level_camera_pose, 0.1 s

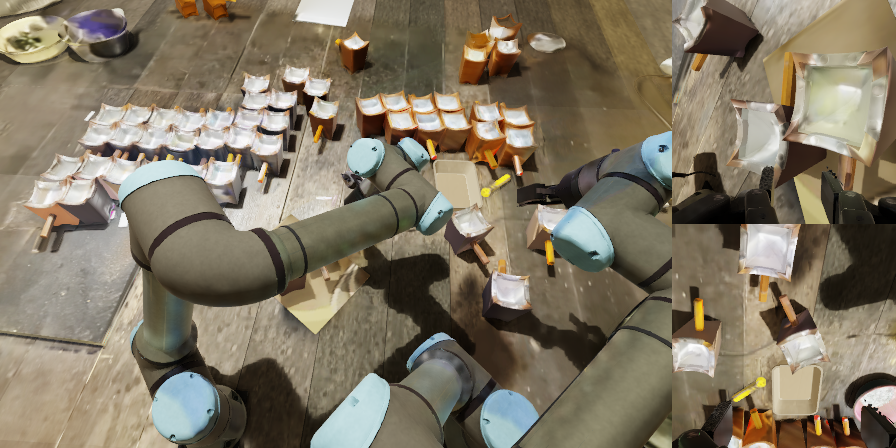R 415 609 457, 1 89 46, -100 -1 5, 88. L -17 830 503, -61 76 -25, 67 65 34, 36. Camera 1009, 1 83 55, 100 -1 0
R604652364501589546400499505088 L496707376439576475567565534036

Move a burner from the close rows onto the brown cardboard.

L493705376443578475568562539036
